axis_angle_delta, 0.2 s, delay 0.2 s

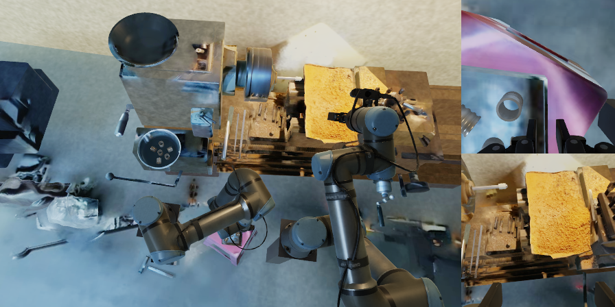R 371 -367 1294, 51 1 -86, 0 -100 -1, 88. L 101 -70 307, 0 0 -100, 6 -100 0, 22. Camera -218 -43 2305, 37 5 -93, 14 -99 0

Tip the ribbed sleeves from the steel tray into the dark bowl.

left position: 0.0 0.0 -1.8; rotation: 0.93 0.02 0.37 0.2; gripper: 2.0
